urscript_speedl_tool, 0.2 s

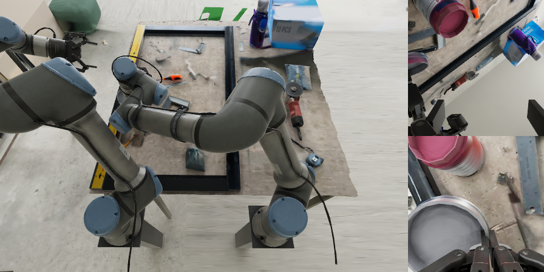R -312 805 650, -16 94 29, 84 28 -46, 3. L -447 633 758, 87 43 24, 9 -62 78, 88. Camera 961, 1 86 50, 100 -1 0

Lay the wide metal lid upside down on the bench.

speedl(in_tool([-0.054, 0.054, 0.189, -0.66, -0.25, 0.71]), a=5) # right
rq_move(255) # right
speedl(in_tool([0.000, 0.000, 0.000, 0.00, 0.00, 0.00]), a=5) # left
rq_move(0) # left
